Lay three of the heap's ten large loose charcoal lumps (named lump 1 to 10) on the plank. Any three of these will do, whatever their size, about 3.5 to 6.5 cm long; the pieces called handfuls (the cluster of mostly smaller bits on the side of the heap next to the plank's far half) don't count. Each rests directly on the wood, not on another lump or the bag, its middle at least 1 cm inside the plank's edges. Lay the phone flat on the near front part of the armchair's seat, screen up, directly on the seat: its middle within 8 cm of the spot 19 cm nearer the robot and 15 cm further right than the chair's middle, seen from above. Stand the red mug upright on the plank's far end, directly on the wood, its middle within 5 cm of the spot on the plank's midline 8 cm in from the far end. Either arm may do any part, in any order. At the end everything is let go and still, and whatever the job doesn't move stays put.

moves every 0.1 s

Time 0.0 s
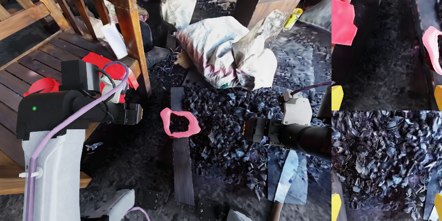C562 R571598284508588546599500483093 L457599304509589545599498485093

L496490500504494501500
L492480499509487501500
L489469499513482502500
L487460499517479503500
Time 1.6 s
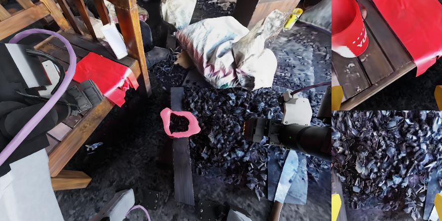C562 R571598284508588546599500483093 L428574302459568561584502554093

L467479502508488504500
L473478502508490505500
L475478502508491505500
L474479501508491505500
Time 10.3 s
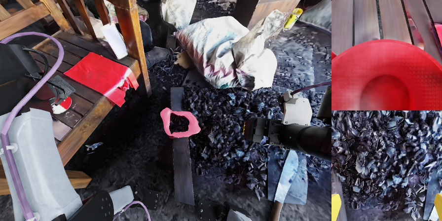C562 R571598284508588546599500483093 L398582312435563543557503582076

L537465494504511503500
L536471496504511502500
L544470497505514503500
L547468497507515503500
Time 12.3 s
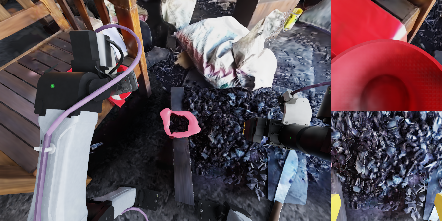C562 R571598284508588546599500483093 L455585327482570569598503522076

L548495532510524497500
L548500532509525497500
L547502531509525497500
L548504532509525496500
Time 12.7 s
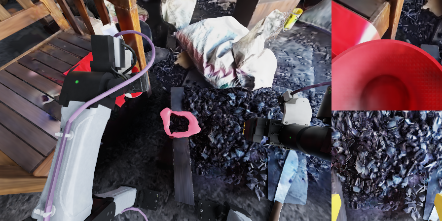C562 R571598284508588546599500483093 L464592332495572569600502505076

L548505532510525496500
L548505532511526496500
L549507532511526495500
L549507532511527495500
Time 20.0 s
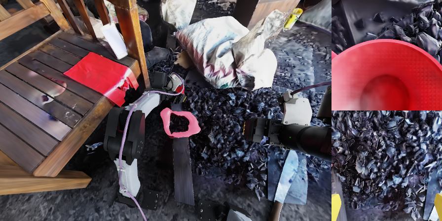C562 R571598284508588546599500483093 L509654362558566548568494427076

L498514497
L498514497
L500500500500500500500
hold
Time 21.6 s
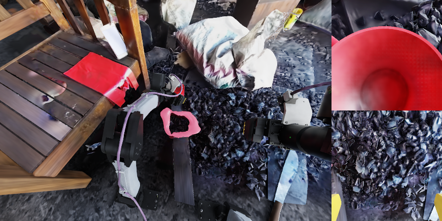C562 R571598284508588546599500483093 L506652360557566549569494428090

L475432473502499496500
L479423470503499493500
L486425465502496488500
L490430463501494483500
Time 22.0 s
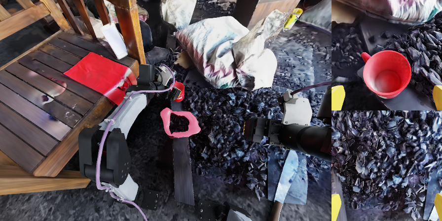C562 R571598284508588546599500483093 L500628355560557556571495430090

L492434461500491479500
L492432464500490477500
L489428471502490477500
L486424477505489477500
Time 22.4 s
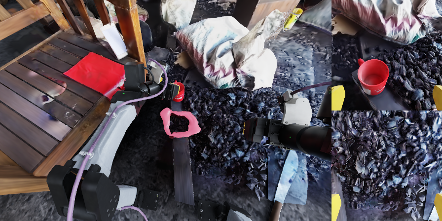C562 R571598284508588546599500483093 L497608345563545563576482437090

L477429485505490478500
L470435490505491479500
L459441499504492481500
L453439505505493483500
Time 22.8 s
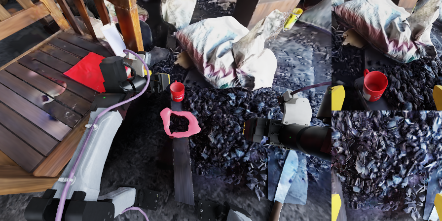C562 R571598284508588546599500483093 L486593344562532572579469447090

L456440507507496486500
L462448507507498488500
L467465508503500489500
L479480507501501492500
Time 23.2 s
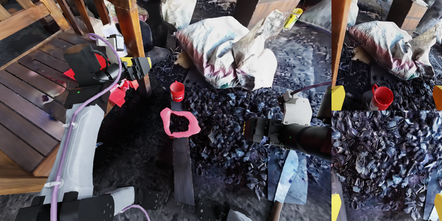C562 R571598284508588546599500483093 L471579348560521577578463450090

L476483509502501493500
L473482509503501494500
L464479513505499493500
L473481509505500495500
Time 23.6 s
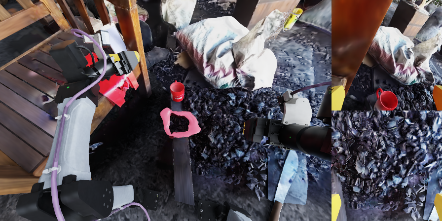C562 R571598284508588546599500483093 L461577352559518579577457452090

L474485509505500496500
L473486511505501496500
L464487515506500496500
L470490512505500496500
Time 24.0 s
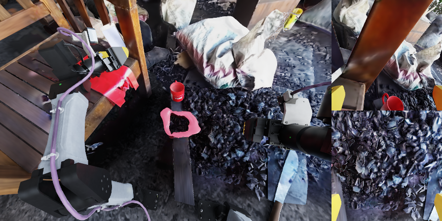C562 R571598284508588546599500483093 L451576356558514580576454453090

L471491512504500496500
L470489512505500496500
L464487515506500497500
L469491512505500497500
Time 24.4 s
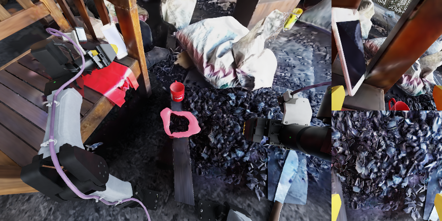C562 R571598284508588546599500483093 L441576361557510582575452454090

L474492510504500497500
L480492507504501498500
L481489507505501499500
L481490506504500499500
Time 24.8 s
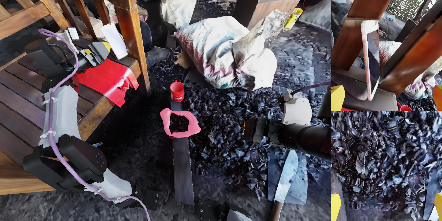C562 R571598284508588546599500483093 L434577365556508582574450454090

L484492505503500499500
L487493504503500499500
L488493503503500499500
L488493503503500500500
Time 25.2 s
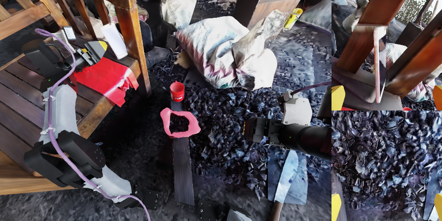C562 R571598284508588546599500483093 L431577366556506583573449454090

L488494503
L488494504503500500500
L490495502
L493495501
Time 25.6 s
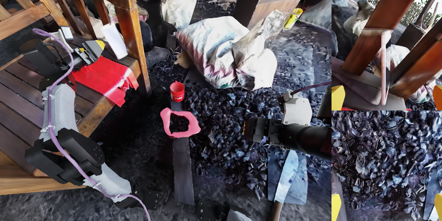C562 R571598284508588546599500483093 L428577367556505583573449454090

L495494500
L496493500
L496494500
L496494500
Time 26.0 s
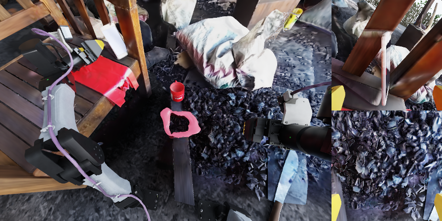C562 R571598284508588546599500483093 L428576367556505583573449454090

L496496500
L497498500
hold
hold
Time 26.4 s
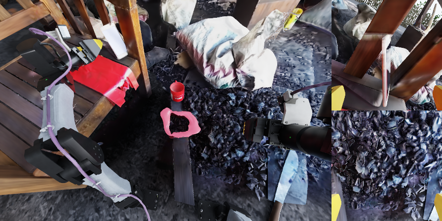C562 R571598284508588546599500483093 L427575367556504583573450453090

hold
L506503508501501499494
L512505515502502499494
L517507522502503499487
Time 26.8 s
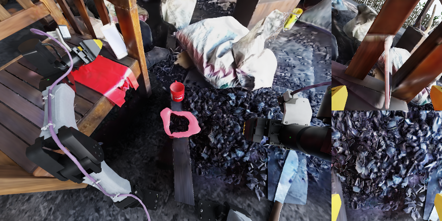C562 R571598284508588546599500483093 L427576369557503582572450452082

L520506524502503499487
L517502518502502500487
L514499515502501500487
L511497513502499500487
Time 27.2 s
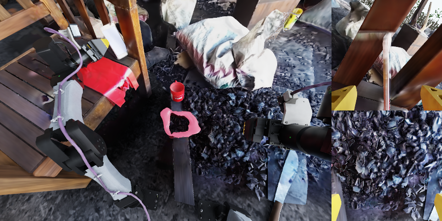C562 R571598284508588546599500483093 L432578375561501580569450448061

L511498515501499500487
L509501513500498500487
L509503512499498500487
L507504511499497499487
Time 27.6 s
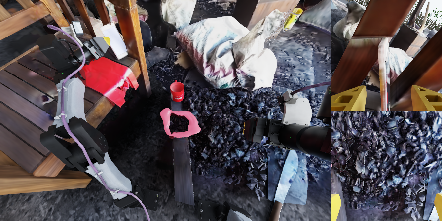C562 R571598284508588546599500483093 L435577377562500579569452446041

L506504512499497499487
L507504513499497499492
L507503514499497500500
L506502511499497500500
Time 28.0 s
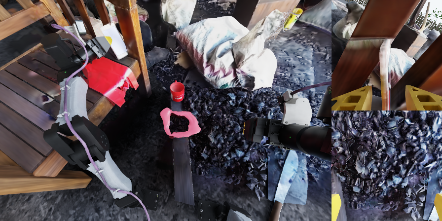C562 R571598284508588546599500483093 L436578380562500579569452446031

L504502508499497500500
L503504506498497499500
L502505506497497499500
L502505506497497499500
L502505505497497499500
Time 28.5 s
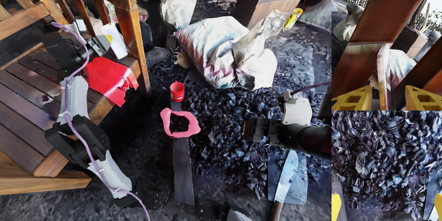C562 R571598284508588546599500483093 L437577380561499579570452446031

L502506505497498499500
L501506503497498499500
L500505502
L499503501
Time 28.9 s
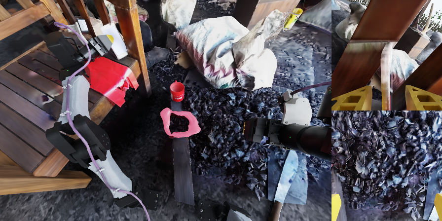C562 R571598284508588546599500483093 L437578381559501581570450449031

hold
hold
hold
L501500499501501501493
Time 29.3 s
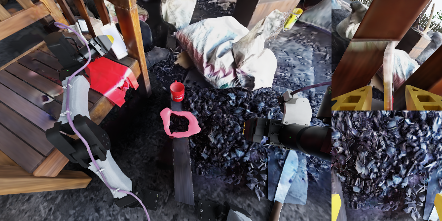C562 R571598284508588546599500483093 L437578382559501581570450450029

L501500499501501501493
L501500499501501501486
L500500499501501500486
L500500499501501500489
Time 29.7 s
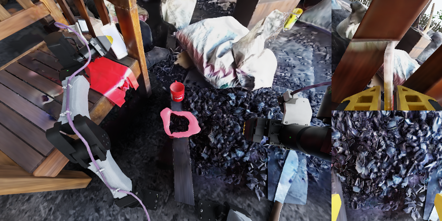C562 R571598284508588546599500483093 L437578382559501581570450449011

L501500499500501500492
L500500499500501500493
L500500500500500500495
L500500500500500500495
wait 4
L500496499
L499491498
L499485496
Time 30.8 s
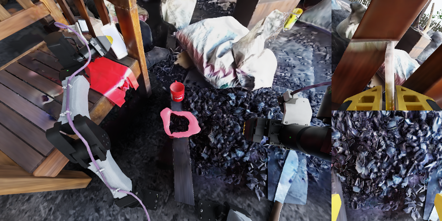C562 R571598284508588546599500483093 L437578381559501581571451449010

L499480494
L498473490
L497467486
L495462477502497497492
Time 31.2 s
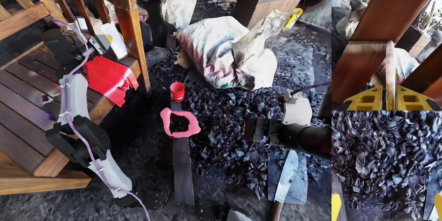C562 R571598284508588546599500483093 L437577381559503580570450450009

L492459469503494495492
L489457456502489492492
L486451446502485489492
L489450453505487491492
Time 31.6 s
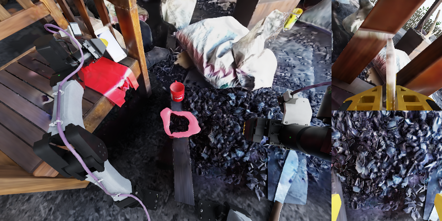C562 R571598284508588546599500483093 L434576372553504585569440460009

L490447456509484493492
L489453457510481492492
L485464456507477489492
L482463457508475488492
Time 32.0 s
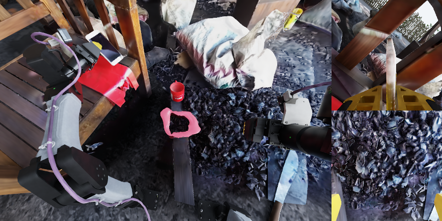C562 R571598284508588546599500483093 L432573361539502592568431473009

L481461458510474489492
L481462459510473489492
L480464459510473489492
L480464459510472488492
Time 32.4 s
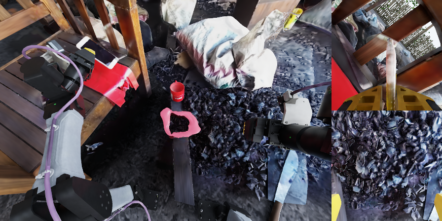C562 R571598284508588546599500483093 L427572352516500599563423490009

L480466458510473488492
L481467458509473488492
L482470457508473488492
L482475457507473487492
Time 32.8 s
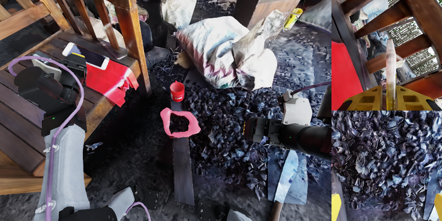C562 R571598284508588546599500483093 L421569342491498600554416503009

L484481457506474486492
L484484457505474485492
L483487456504474485492
L482489455504473485492
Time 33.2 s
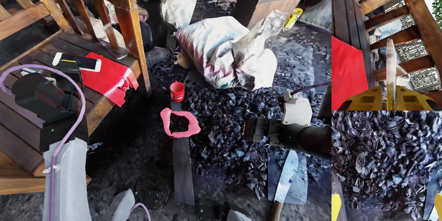C562 R571598284508588546599500483093 L417569333468502595540410515009

L482492453504473485492
L482495452504473485492
L481498451504473484492
L481500450505473485492
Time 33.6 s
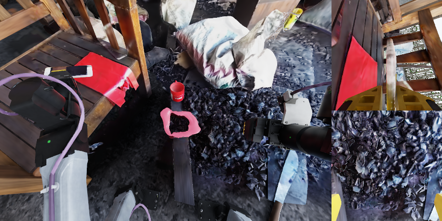C562 R571598284508588546599500483093 L412571322448510585521405525009

L481501449505474485492
L482502449505474485492
L482503448505474485492
L482503448505473485492
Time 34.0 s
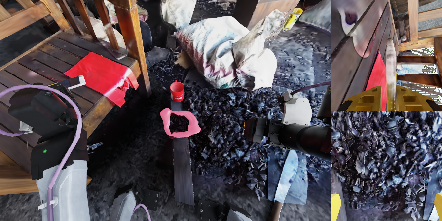C562 R571598284508588546599500483093 L408577311433522571500405530009

L482501447505473486492
L481497444506472487492
L486487454507478492492
L489486458508481494492
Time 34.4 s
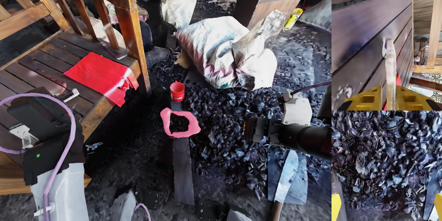C562 R571598284508588546599500483093 L403583301424535555480407532009

L491487462508483496492
L491488464508484497492
L494489471508487499492
L497490477508490501492
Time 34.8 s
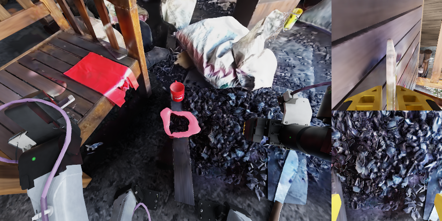C562 R571598284508588546599500483093 L401586296421539547472409529009

L498491481508493503492
L498495483507494503492
L498496485506494503492
L497492488507494504492
